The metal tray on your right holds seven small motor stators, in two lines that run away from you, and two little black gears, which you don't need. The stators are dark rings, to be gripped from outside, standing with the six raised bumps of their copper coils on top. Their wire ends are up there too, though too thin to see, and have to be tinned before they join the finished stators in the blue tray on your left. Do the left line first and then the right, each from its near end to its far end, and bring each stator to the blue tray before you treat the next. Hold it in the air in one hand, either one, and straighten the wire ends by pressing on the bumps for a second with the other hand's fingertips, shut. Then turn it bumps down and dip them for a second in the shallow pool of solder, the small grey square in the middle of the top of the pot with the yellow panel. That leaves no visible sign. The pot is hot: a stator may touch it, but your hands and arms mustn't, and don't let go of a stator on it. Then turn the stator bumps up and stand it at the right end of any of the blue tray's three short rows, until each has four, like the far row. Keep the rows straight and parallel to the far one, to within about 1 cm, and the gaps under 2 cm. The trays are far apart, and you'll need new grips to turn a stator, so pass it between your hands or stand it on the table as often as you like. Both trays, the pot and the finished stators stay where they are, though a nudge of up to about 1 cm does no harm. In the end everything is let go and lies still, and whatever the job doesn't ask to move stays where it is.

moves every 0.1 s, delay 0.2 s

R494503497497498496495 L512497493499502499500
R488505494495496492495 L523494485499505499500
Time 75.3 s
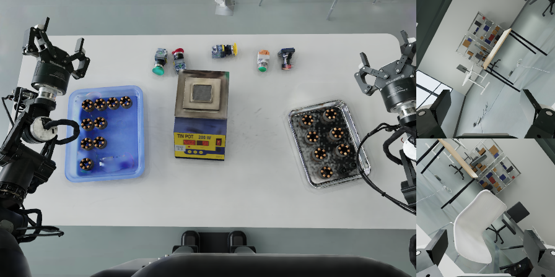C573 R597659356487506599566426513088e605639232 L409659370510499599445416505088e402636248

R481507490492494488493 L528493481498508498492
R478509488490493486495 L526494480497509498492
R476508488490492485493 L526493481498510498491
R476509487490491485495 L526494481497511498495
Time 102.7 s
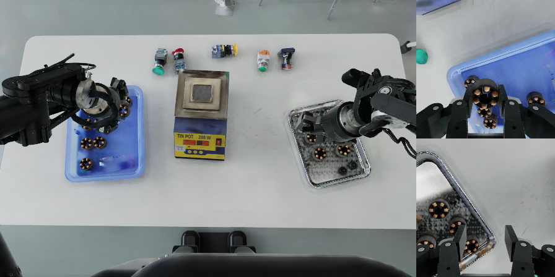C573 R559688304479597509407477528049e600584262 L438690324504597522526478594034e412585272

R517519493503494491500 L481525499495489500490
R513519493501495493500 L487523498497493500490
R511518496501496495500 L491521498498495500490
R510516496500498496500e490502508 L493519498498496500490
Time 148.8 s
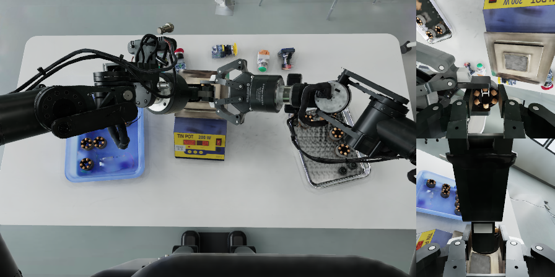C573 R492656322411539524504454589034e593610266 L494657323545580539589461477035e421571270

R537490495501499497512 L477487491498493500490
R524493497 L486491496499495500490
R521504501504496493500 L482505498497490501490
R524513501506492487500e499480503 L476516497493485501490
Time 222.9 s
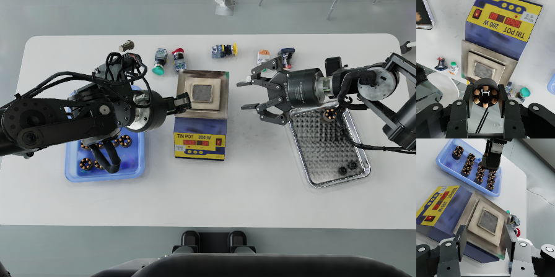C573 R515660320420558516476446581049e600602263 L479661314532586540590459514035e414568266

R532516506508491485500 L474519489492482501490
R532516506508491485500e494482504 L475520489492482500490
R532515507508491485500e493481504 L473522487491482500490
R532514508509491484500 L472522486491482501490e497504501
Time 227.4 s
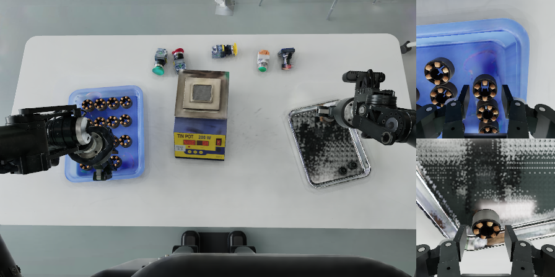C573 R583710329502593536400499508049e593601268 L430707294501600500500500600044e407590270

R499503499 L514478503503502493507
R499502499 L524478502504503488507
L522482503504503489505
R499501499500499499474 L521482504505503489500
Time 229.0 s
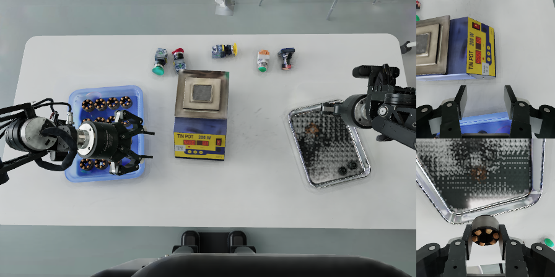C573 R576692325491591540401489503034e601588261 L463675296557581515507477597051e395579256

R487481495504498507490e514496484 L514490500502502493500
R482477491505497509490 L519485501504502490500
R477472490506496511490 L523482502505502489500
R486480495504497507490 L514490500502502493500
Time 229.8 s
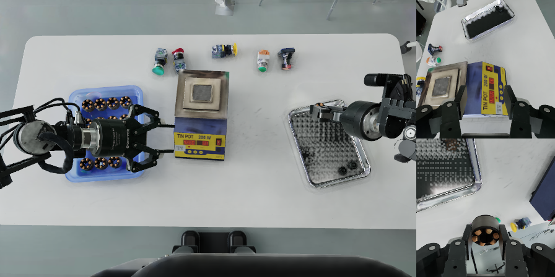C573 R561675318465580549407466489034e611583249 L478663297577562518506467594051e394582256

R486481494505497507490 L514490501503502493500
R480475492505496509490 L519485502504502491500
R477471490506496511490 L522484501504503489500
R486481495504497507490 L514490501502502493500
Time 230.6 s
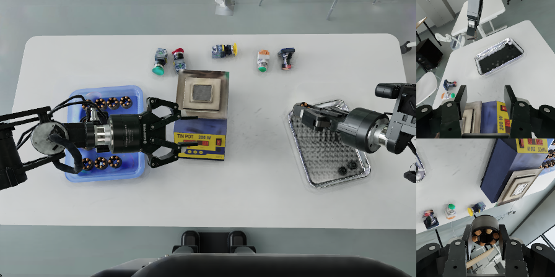C573 R545658312442562553419447474034e616581239 L492652298591539516502458591051e396587260

R486483493504498506490 L514490500502502493500e502512504
R481476491505496509490 L519484501504502490500
R477472489506495511490 L523483501504503489500
R486482494504498507490 L515491500502502494500
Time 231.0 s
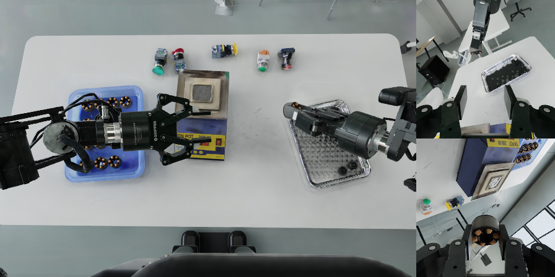C573 R538649308433551554427440467034e617581236 L499646299595526515499453588051e397591262

R480477490505496509490 L518483500503503491500
R470464485507494514490 L526472501505504486500
R466468485506494513490 L524476501504503488500
R469479489504496509490e498508510 L517484500503502493500
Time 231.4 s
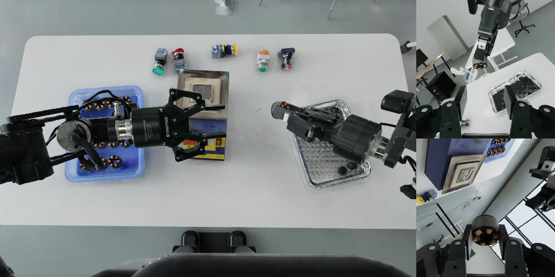C573 R529638304423536553439433457034e618581235 L507638299599511512495449586051e400595265

R472485491503497506490e497509512 L512488500502501495500
R476493493501498503490 L507493500501501497500e500509500
R478498495 L502499499e497508498
R486499497
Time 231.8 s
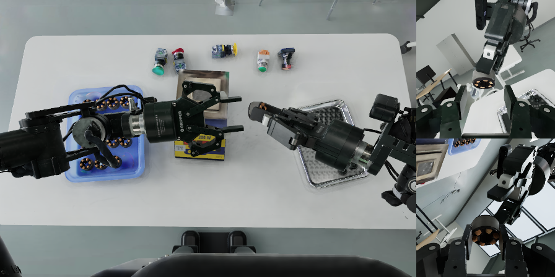C573 R517630300417524551449429450034e617583238 L513632299600500510492447584051e404598268

R494499498
L500500500501500500471
L500500500501500500471
L500500500500500500481
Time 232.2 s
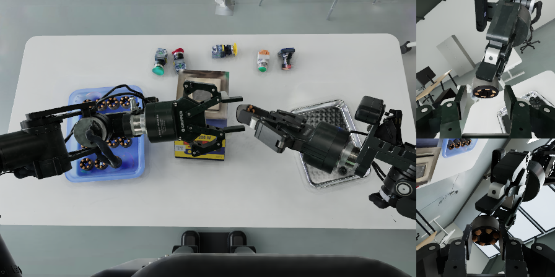C573 R513630299417524550450429450034e615584242 L514632299600500510492447584046e404600268

L501500500500500500490
R501498500499498498514 L501500500500500500490
R503497499497495497513 L500500500500500500490
R506496499495492495510
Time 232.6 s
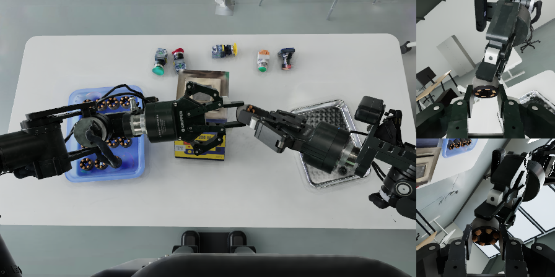C573 R513630299416524549450429450035e615584242 L514632299600500510492447584033e403600268

R509496500494491493500
R510493501494489492500
R511493501493489491500
R509494502495491493500 Le497506497
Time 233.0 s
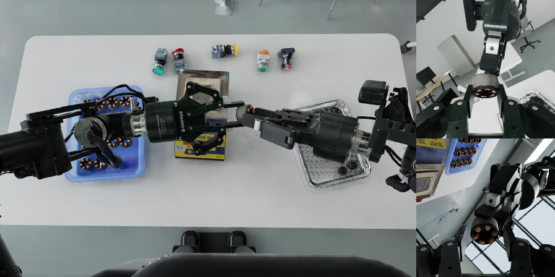C573 R515630297413535535451428451046e615581240 L514632299600500510492447584033e403600268

R505495501496493495500 Le496506497
R502498501498496497460
R500498501500499499460
R499501500500500500467
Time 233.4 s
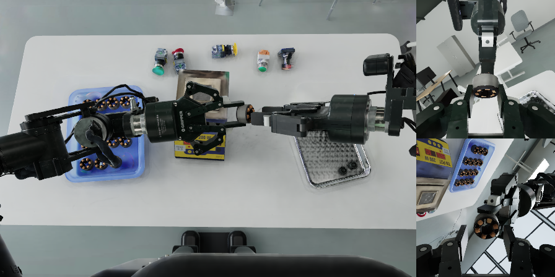C573 R518628297414545522450429450040e614578241 L514632299600500510492447584033e403601267

R498502500500500500487
R497503500
R496504500
R495504500
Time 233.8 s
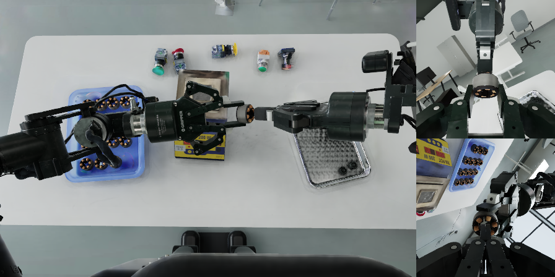C573 R517628298414545522450429450000e614578242 L514632299600500510492447584033e403601267

R495504500
R497503500
R498502499
R499501499 L501499499
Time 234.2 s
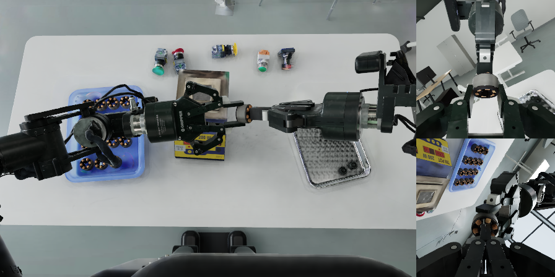C573 R516629298414546522450430450000e613578243 L513632299599500510491447584033e403602267

R499501499 L502498498
R499501499 L502498498
R499501498 L502498498
R499501498 L502498498
R499501498 L502498498
L501498498
L502498498
L502498498
L502498498
L502498498
L502498498
L502498498
L502498498
L502498498
L502498498
L502498498
R503499498 L494503501503502502490
R506497497 L487508505505503504490
R510496498500500500540 L487511511509504508490
R511495498500500500540 L491512512513505511490
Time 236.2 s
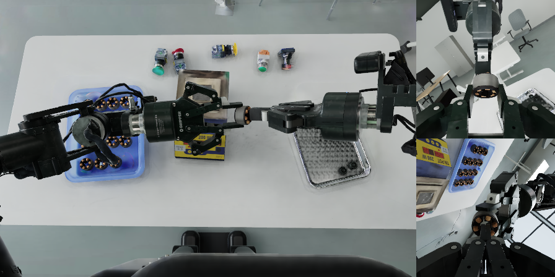C573 R516629298414546521450429450000e613578243 L512633299600502508494445583033e403601267

R513494498500500500540 L495509512514506512490
R514493498500500500522 L495509512514506512490
R516493498502500499509 L495509512514506512490e505498504
R517494498503499499500 L495510512514506512490e505500504
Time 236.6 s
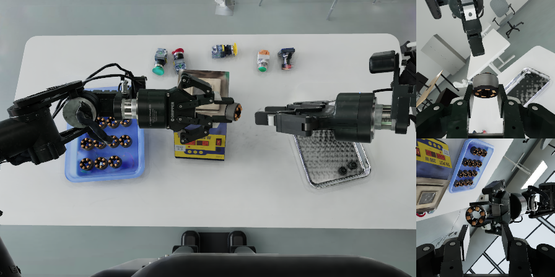C573 R520627297413545521451429450046e615578239 L508638304599516502510431572033e404598268

R511498499505499500500 L495509512514506511490
R505503502506499499500 L496509512514507511490
R499507501505497499500 L496507512514507511490
R496508501505497499500 L496508512514506512490
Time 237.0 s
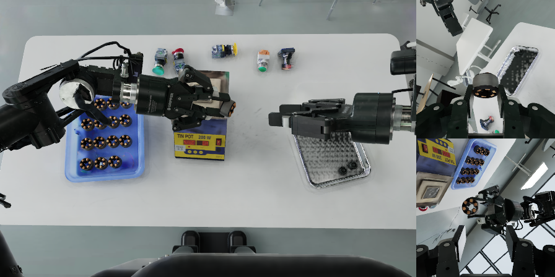C573 R525625296414545522451433445051e616578235 L506643308594534498529421555033e406597269

R495510502506497499500 L496509512514506512490
R494511501506497499500 L496509512514507512490
R494511501505497499500 L496509511514507512490
R494511500505497499500 L496509511514506512490
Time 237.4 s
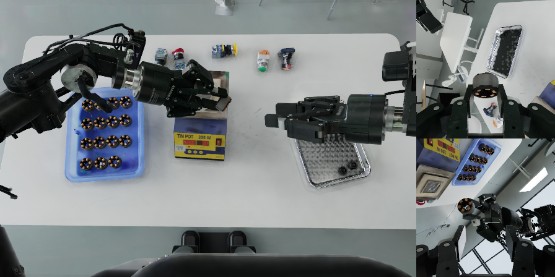C573 R523628297413544523452439437051e616579237 L503647313587550498547419534033e410593272

R494511501505497499500 L496509511514506512490
R494511501505497499500e500510507 L496509512514506512490
R495511501505497499500e500510506 L496508512514507511490
R496512502505498499500 L496508512514507511490
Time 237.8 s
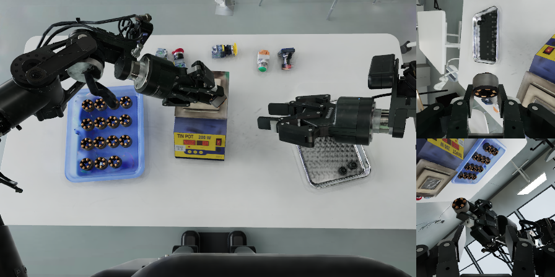C573 R520631298413543523454445430051e615580240 L501652317576565502564424512033e414590273

R495511502505498499500 L496509511513506512490
R494511502505498499500 L496509511513506512490
R495511502505497499500 L496509509514507512490
R495511501505497499500 L497509510514507511490
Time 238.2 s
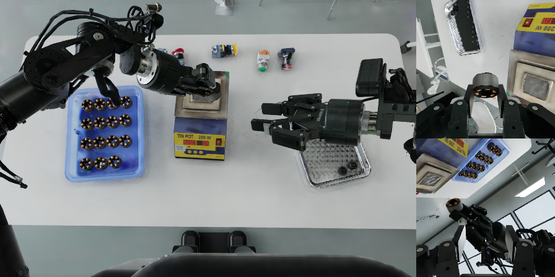C573 R518635299412542524456452424051e615583243 L498656323564576510577436491033e417588274

R495511502505497499500 L497509509513507511490
R495512502505498499500 L496510509513507512490
R495512502505498499500 L497509509513507512490
R495512501505497498500 L497510510514507512490
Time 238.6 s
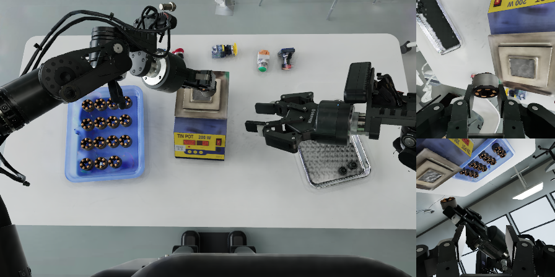C573 R516638300412541524459459418051e613585246 L496660328552583521584454472033e420586275

R495511502506497498500 L496510510514507512490
R495511502506498499500 L496510509513507512490
R495512502505498499500 L496513509513507512490
R495512502505497499500 L496516509513507512490
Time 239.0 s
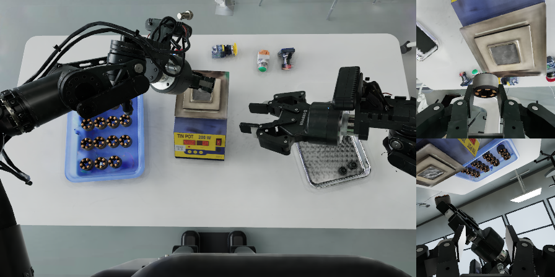C573 R513642301412540524462468413051e612587249 L493664333540585534587477457033e424585276

R496509502504498499500e498510505 L498523504508505508490
R497508500502499499500e500508502 L500526500504502504490
R499506500502499499500 L499524499
R499504501 L499519500501501502490
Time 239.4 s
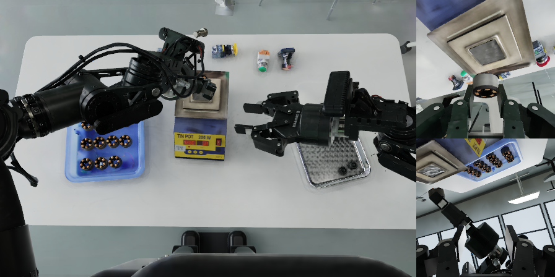C573 R511645302411540524464474410051e611589252 L492671336531584545585496448033e427587277

R499504501 L499515501
R500504500501499500500 L500512500
R500503500 L500510501501500501490
R500503500 L500508500
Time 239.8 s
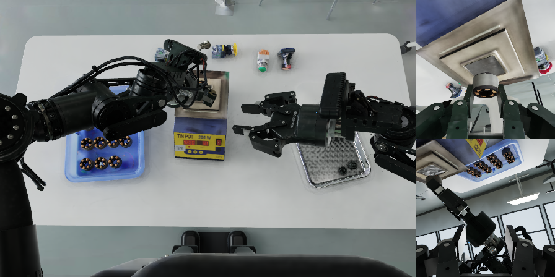C573 R510646302411539524465476409051e610591252 L492678336530584546585498447033e429591278

R501503500 L500508500
R501503500 L499507501
R501502500 L499506500
L500505500
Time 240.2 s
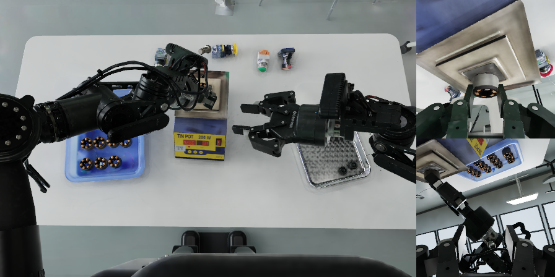C573 R510647302411539523466477409051e610591253 L492681337529584546585500447033e430593278

L500504500
L500503500
L500502500
hold
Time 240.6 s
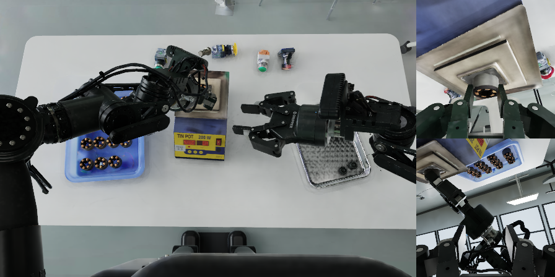C573 R510647302411539523466477409051e610591253 L492683337529584546585500447033e430594278

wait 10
R499501505501500500500 L500486498499499499490
R497502511 L500471496497498498490
R497501510502500500500 L501469499498499498490
R496500513502499500500 L501472495495495494490
R495501518502499500500 L501472486491492490490
